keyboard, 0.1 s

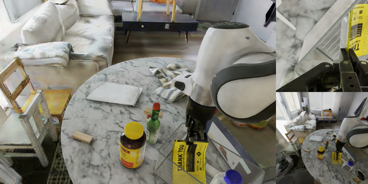R 186 452 342, 0 100 -6, 0 -6 -100, 5. Camera 569, 4 62 78, 100 -6 0

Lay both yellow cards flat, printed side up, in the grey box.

> r15 x5
